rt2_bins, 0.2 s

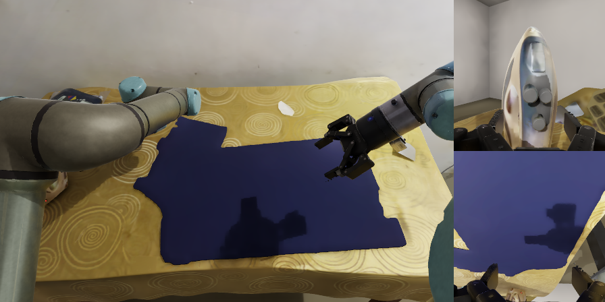R 470 -153 177, -6 71 -71, -100 -8 1, 88. L 544 566 107, -51 86 0, 86 51 0, 75. Camera 15 10 775, 63 8 -77, 4 -100 -7

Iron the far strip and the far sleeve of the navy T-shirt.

0 128 128 128 128 128 128 1 139 109 142 128 128 128 38
